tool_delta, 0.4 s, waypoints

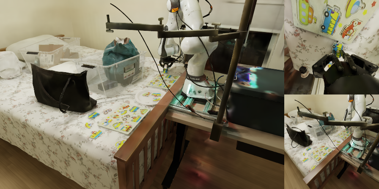R 231 672 1703, 1 96 26, -99 -2 11, 29. Camera 718, 0 49 87, 100 0 0

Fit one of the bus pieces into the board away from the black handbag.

R499501506500499499499
